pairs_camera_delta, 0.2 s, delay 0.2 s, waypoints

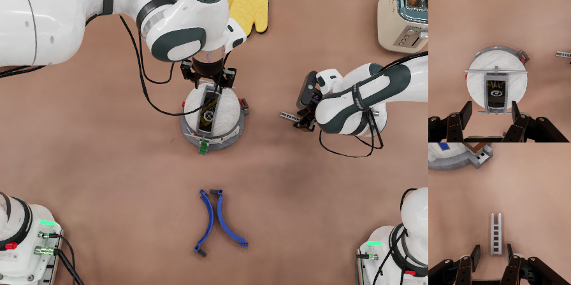R 283 -77 1195, -35 25 90, 36 -86 37, 46. L -13 -151 990, 1 37 93, 97 22 -10, 65. Camera 1090, 0 -38 -92

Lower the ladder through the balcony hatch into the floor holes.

R: position x=-1 y=-5 z=-1 rotation rx=+0.9 ry=+0.4 rz=+0.8 grip=+1 | L: position x=+1 y=+0 z=+0 rotation rx=+0.0 ry=-0.4 rz=+0.4 grip=-1
